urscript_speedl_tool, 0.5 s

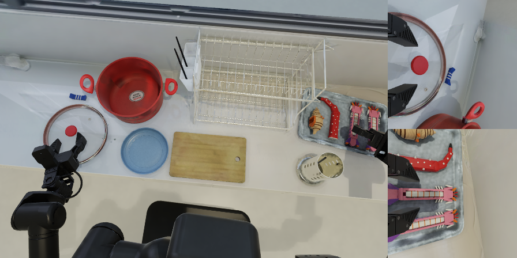R 665 938 283, 15 83 53, 96 0 -29, 52. L -482 935 248, -26 59 76, 95 0 33, 73. Camera 1019, 0 96 29, 100 0 0

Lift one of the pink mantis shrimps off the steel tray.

speedl(in_tool([0.010, 0.000, 0.071, 0.00, 0.00, 0.00]), a=5) # right
rq_move(132) # right
speedl(in_tool([0.000, 0.000, 0.000, 0.00, 0.00, 0.00]), a=5) # left
rq_move(81) # left
